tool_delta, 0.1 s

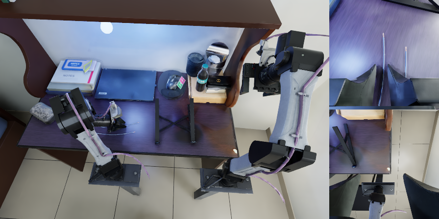R 344 536 403, 1 89 46, 100 2 -6, 87. L -209 835 411, 84 48 26, 29 0 -96, 22. Camera 854, 1 86 52, 100 -1 0

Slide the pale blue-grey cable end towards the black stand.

L494504503497497500499
